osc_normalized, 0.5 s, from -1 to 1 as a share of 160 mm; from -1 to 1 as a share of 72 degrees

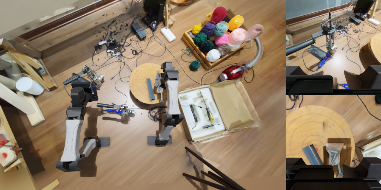R 384 -240 197, 18 -2 -98, -22 -97 -2, 68. L 334 250 230, 74 0 -67, 1 -100 1, 73. Camera 107 -33 1079, 25 -8 -97, -2 -100 8

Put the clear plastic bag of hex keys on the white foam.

[-0.004, -0.003, -0.009, 0.000, 0.002, 0.000, -0.82, 0.000, 0.000, 0.000, 0.000, 0.000, 0.000, -0.98]
